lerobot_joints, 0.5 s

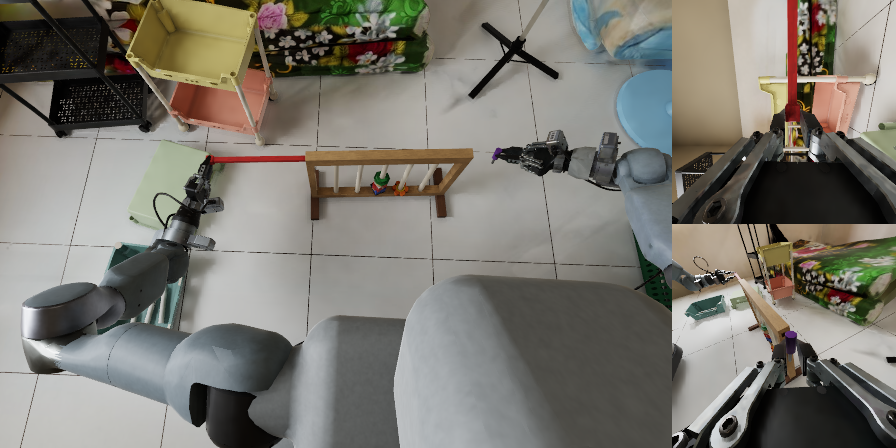R joints -23 31 -22 60 49 5 -68, 541 -294 335, 31 83 -46, 92 -39 -8, 16. L joints 44 -19 50 -69 13 -5 -62, 496 485 289, 98 -19 0, 0 0 -100, 18. Camera 75 114 1201, 28 1 -96, 6 -100 0
{"right_j1.pos": -22.7, "right_j2.pos": 30.9, "right_j3.pos": -22.0, "right_j4.pos": 60.4, "right_j5.pos": 48.5, "right_j6.pos": 4.8, "right_j7.pos": -68.0, "right_grip.pos": 15, "left_j1.pos": 43.8, "left_j2.pos": -19.5, "left_j3.pos": 49.7, "left_j4.pos": -69.3, "left_j5.pos": 13.3, "left_j6.pos": -5.3, "left_j7.pos": -62.1, "left_grip.pos": 18}

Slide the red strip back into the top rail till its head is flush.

{"right_j1.pos": -27.2, "right_j2.pos": 35.0, "right_j3.pos": -18.2, "right_j4.pos": 55.7, "right_j5.pos": 58.2, "right_j6.pos": 11.7, "right_j7.pos": -70.6, "right_grip.pos": 9, "left_j1.pos": 45.0, "left_j2.pos": -21.0, "left_j3.pos": 47.5, "left_j4.pos": -78.9, "left_j5.pos": 14.4, "left_j6.pos": 4.9, "left_j7.pos": -58.7, "left_grip.pos": 11}
